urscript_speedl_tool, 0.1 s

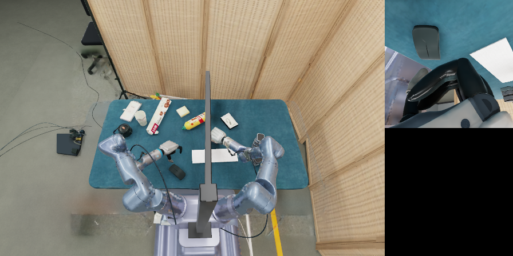R 149 1195 641, -3 100 -2, -81 -1 59, 69, tips -26 87 120, -39 145 132, -35 80 77, -48 80 63, -63 77 56. L -110 1162 508, 46 81 -37, 63 1 78, 67, tips 16 87 121, 33 143 134, 34 76 83, 44 79 65, 61 78 58. Camera 1266, -1 85 53, 100 1 0

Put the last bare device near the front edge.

speedl(in_tool([-0.059, 0.023, 0.019, -0.02, -0.12, -0.17]), a=5) # right
rq_move(71) # right
set_thumb([0.000, 0.000, 0.000]) # right
set_index([0.000, 0.000, 0.000]) # right
set_middle([0.000, 0.000, 0.000]) # right
set_ring([0.000, 0.000, 0.000]) # right
set_little([0.000, 0.000, 0.000]) # right
speedl(in_tool([0.000, 0.000, 0.000, 0.00, 0.00, 0.00]), a=5) # left
rq_move(74) # left
set_thumb([0.000, 0.000, 0.000]) # left
set_index([0.000, 0.000, 0.000]) # left
set_middle([0.000, 0.000, 0.000]) # left
set_ring([0.000, 0.000, 0.000]) # left
set_little([0.000, 0.000, 0.000]) # left
